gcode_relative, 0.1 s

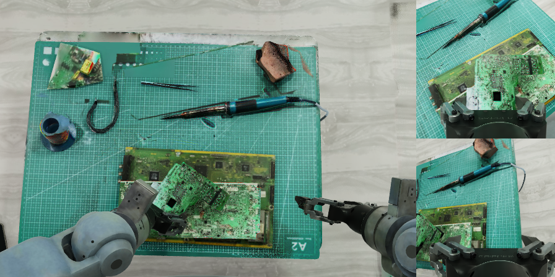R 310 -204 139, 36 40 -84, 1 -91 -43, 103. L 309 81 76, 36 -26 -90, -55 -83 2, 84. Camera 115 -4 1403, 24 1 -97, 3 -100 0

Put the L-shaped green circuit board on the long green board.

T1 G91 G1 X0.0 Y0.0 Z0.0 A0.0 B0.0 C0.0 S103.1
T2 G91 G1 X0.0 Y-11.8 Z-3.8 A-0.4 B-0.1 C-1.5 S42.4
